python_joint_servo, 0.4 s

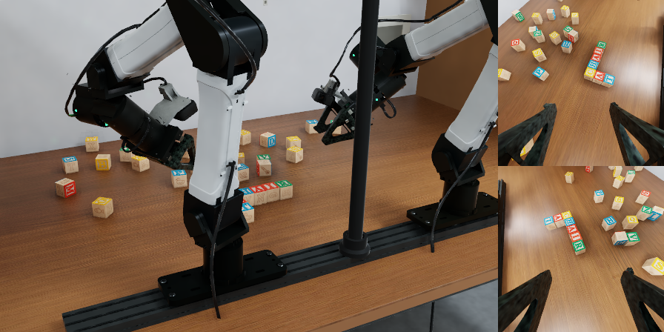R joints 9 69 37 -27 -41 -47, 246 -95 136, 27 71 -65, 93 -37 -2, 75. L joints 25 82 52 -63 46 94, 245 227 135, 26 -66 -70, -92 -38 1, 74. Camera -704 541 548, 83 -40 -39, -44 -90 0
right.servo_j([0.163, 1.208, 0.641, -0.474, -0.719, -0.823])
right.gripper.move(0.075)
left.servo_j([0.429, 1.432, 0.900, -1.095, 0.798, 1.635])
left.gripper.move(0.074)

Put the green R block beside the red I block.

finish()
